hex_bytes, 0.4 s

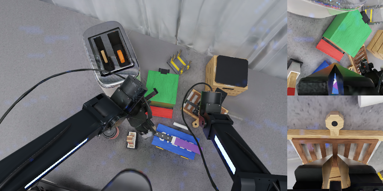R 253 765 143, 25 91 33, -83 2 56, 10. L 2 636 133, 39 90 21, 78 -44 45, 0. Camera 797, 0 97 26, 100 0 0

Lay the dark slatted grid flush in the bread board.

80B7FE8267DE856814FFF800800800800800800FFF
